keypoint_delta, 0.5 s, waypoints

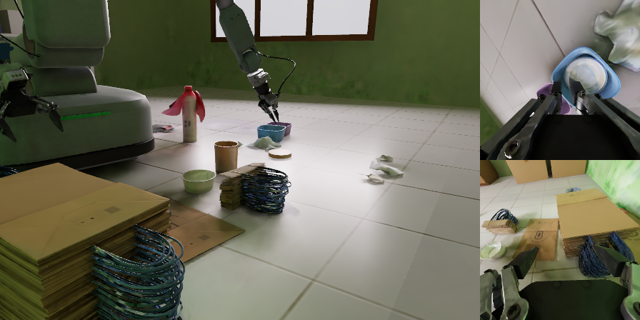R -443 186 786, 65 59 -48, -61 3 -79, 101. L 169 318 1654, 42 90 12, -84 44 -33, 15. Camera 413, 0 29 96, 100 0 0

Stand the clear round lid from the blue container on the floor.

L511503522500500508507494512
